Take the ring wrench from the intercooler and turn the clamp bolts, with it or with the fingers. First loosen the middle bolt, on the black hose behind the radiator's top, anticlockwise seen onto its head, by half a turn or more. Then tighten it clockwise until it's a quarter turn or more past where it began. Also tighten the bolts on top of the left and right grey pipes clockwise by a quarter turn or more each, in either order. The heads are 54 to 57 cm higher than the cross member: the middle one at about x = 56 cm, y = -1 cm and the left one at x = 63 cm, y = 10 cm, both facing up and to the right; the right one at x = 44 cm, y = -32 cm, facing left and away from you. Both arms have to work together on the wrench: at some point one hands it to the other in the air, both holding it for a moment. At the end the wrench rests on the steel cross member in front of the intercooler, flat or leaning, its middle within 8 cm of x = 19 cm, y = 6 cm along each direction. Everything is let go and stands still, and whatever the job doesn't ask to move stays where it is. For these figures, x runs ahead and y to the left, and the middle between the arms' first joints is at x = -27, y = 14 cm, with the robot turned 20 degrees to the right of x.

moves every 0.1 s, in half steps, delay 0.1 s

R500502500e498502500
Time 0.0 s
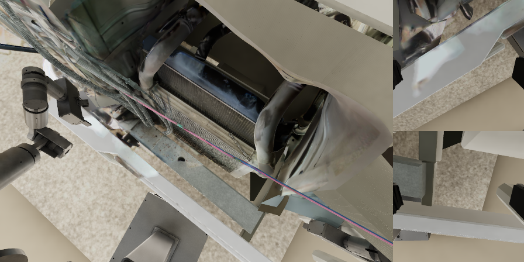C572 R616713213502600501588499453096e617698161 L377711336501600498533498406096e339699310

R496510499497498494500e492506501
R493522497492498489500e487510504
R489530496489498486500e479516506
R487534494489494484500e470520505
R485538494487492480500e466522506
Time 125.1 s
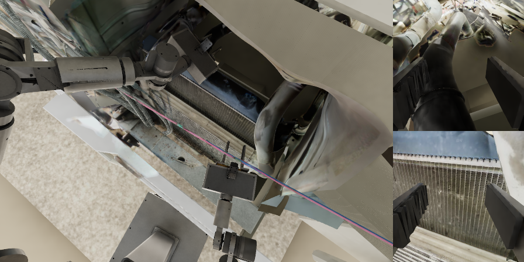C572 R536672291526505596596500474051e523715151 L519647380558535573564536432049e410578300

hold
hold
L500502500
hold
L498502500
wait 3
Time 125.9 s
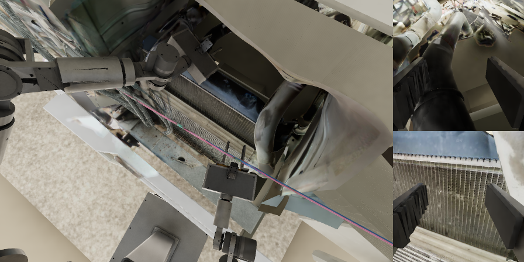C572 R536672291526505596596500474051e523715151 L519648380559535573564536432049e410579300

hold
hold
L500502500
hold
L498502500
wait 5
L500502500
L498504500
hold
hold
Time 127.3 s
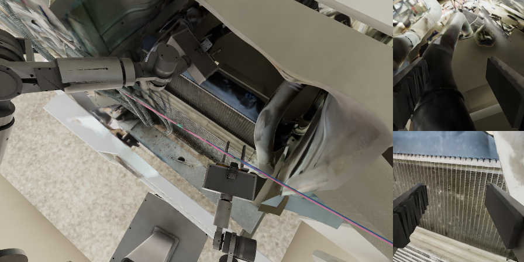C572 R536672291526505596596500474051e523715151 L519648380559535573563537432049e410579300

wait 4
L498502502
L501502504
L501504504
L498504502
hold
hold
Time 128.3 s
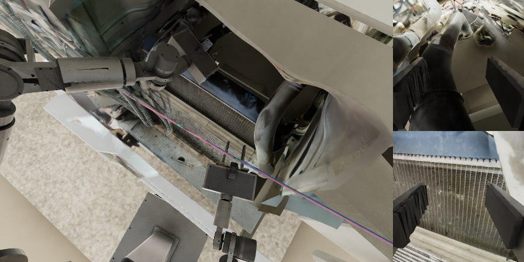C572 R536672291526505596596500474051e523715151 L519648380559535573563536432049e410579300

hold
hold
L498502502
L501502504
L501502504
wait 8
L498504500
L498504500
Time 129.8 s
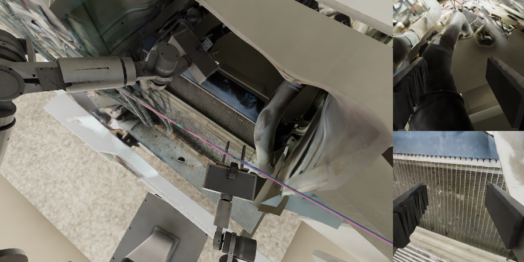C572 R536672291526505596596500474051e523715151 L520648381559535573563536432049e410579300

L498502502
L498502502
L498504500
L496504501
L496502503
hold
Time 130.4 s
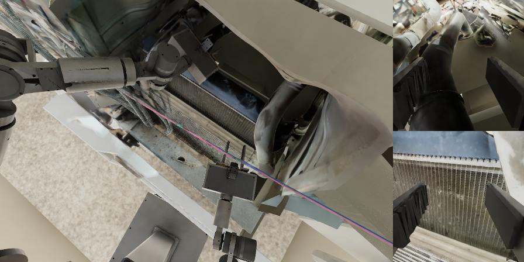C572 R536672291526505596596500474051e523715151 L520648381559535573563537432049e410579300

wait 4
L498504502
L498504502
L498504502
L499504504
L500500500
L500500500
L501502504
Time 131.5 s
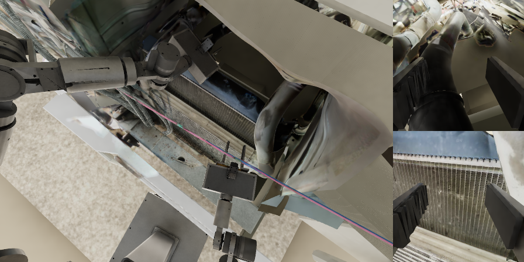C572 R536672291526505596596500474051e523715151 L520648381559535573564536432049e411580300

hold
hold
hold
L500496500
L502492500
L498492500
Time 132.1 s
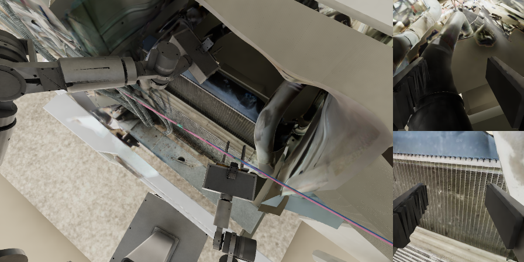C572 R536672291526505596596500474051e523715151 L520648381558535573564536432049e411580300

L494494499
L496496499
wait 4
L502500500
L502502500
L500504500
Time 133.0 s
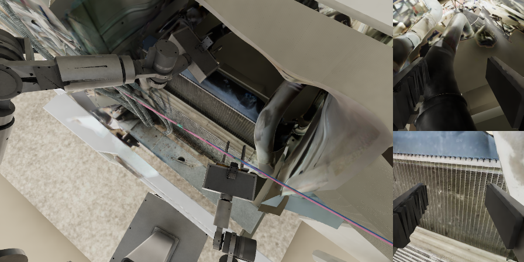C572 R536672291526505596596500474051e523715151 L519647381558535573564536432049e410579300

hold
L498502500
L498502500
L500502500
L500502500
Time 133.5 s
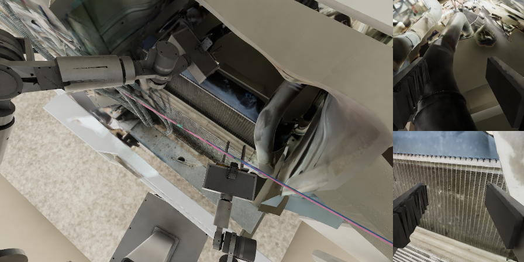C572 R536672291526505596596500474051e523715151 L519647381559535573564536432049e410579300

L498504500
L498504500
hold
L500504498
L500500500
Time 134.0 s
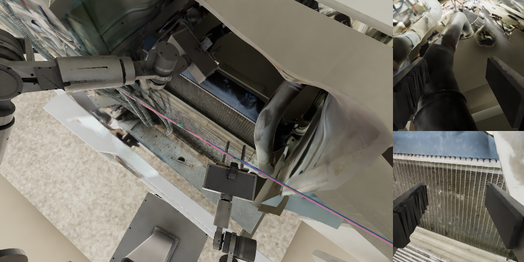C572 R536672291526505596596500474051e523715151 L519648381559535573564536432049e410579300

L500500500
L502500500
hold
hold
hold
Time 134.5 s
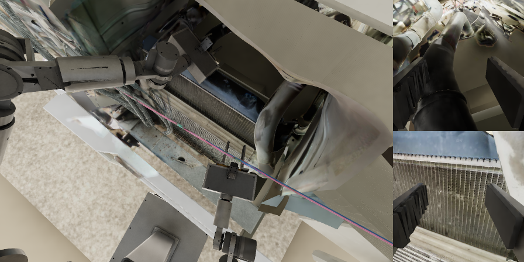C572 R536672291526505596596500474051e523715151 L519648381558535573564536432049e410579300

L500502500
L498502500
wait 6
L500502500
hold
L498502500
hold
hold
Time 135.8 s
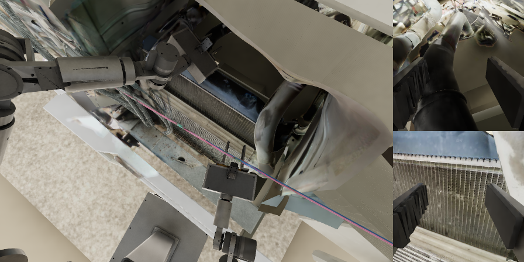C572 R536672291526505596596500474051e523715151 L519648381559535573563537432049e410579300

hold
hold
hold
hold
L498502502
L500502502
L500502502
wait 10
L498504502
L498504502
hold
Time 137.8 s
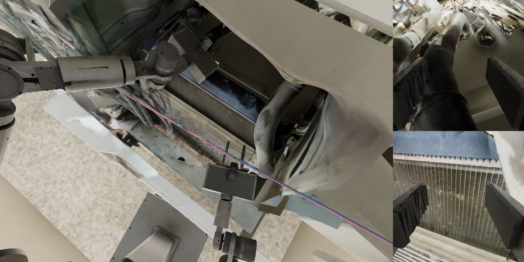C572 R536672291526505596596500474051e523715151 L519648381559535573563536432049e410579300

hold
hold
hold
hold
L500502502
L500504502
L498504502
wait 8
L500502502
L501504504
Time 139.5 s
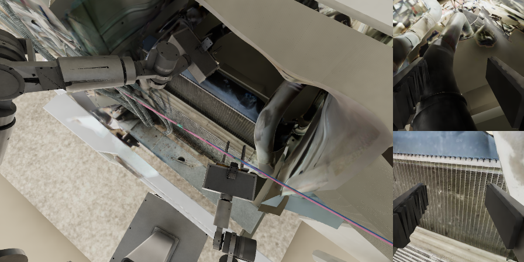C572 R536672291526505596596500474051e523715151 L519648381559535573563536432049e410580300

L499504504
L498502502
L498502502
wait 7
L502498502
L504492501
L506488501
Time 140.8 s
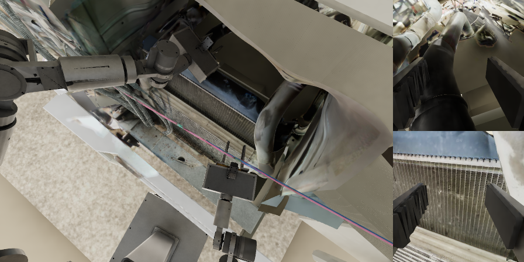C572 R536672291526505596596500474051e523715151 L520648382559535573564536432049e410580301

L508484499
L507482495
L507482493
L505482491
L504482489
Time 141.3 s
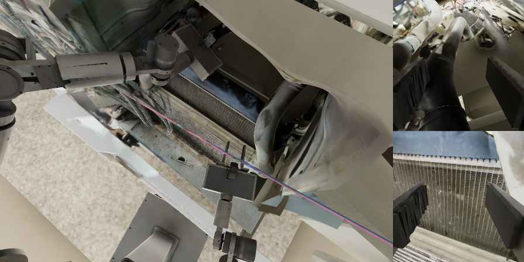C572 R536672291526505596596500474051e523715151 L521644381558535573564536432049e410579300

L503490493
hold
hold
hold
L498500500
L496502501
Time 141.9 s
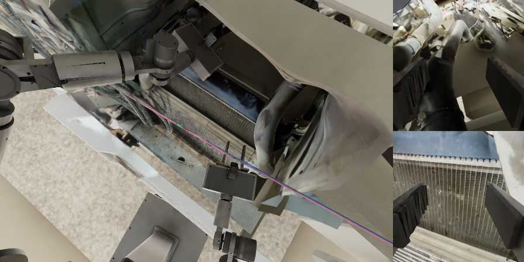C572 R536672291526505596596500474051e523715151 L522642380558535573564536432049e410578300

L496502499
L496502499
L496502499
hold
L498502500
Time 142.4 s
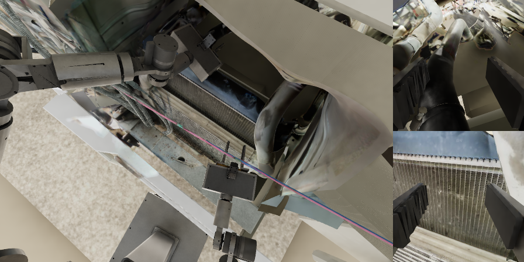C572 R536672291526505596596500474051e523715151 L521643380558535573564536432049e410577299

L496502501
L496502499
L496502499
L496504499
hold
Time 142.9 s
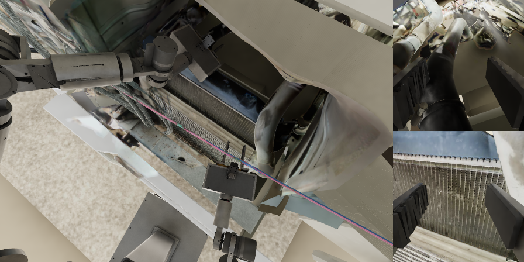C572 R536672291526505596596500474051e523715151 L520643379559535573564536432049e409577299

L498502500
L498502500
L496504501
L496504499
L496504499
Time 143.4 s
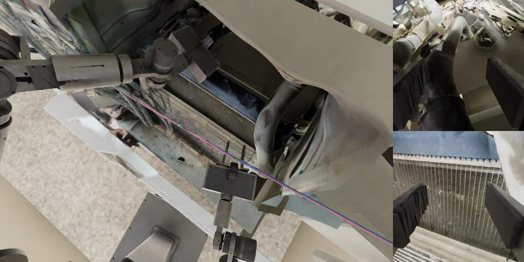C572 R536672291526505596596500474051e523715151 L519644379559535573564536432049e409577299

hold
L498502500500498500500
L498504500
L498504500
L496504501
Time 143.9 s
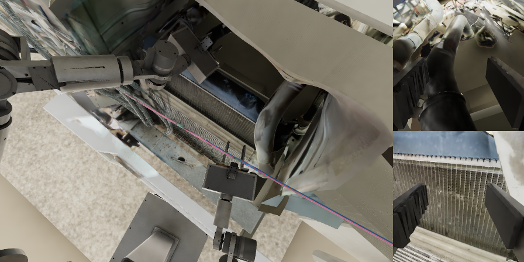C572 R536672291526505596596500474051e523715151 L519645379558535574564536432049e410577299

L496504501
L498504500
hold
L498502500
L498504500
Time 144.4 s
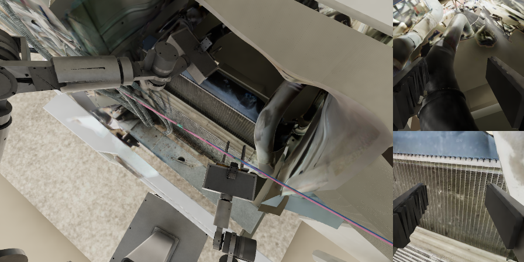C572 R536672291526505596596500474051e523715151 L518646379558535574564536432049e410577299

hold
L498502498
L498502498
L498502500
L498504500
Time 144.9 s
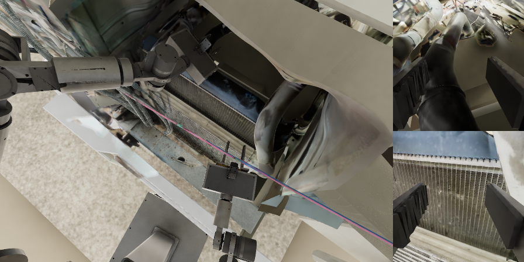C572 R536672291526505596596500474051e523715151 L518646379558535574564536432049e410577299

hold
hold
L498502500
L498504500
L500500500
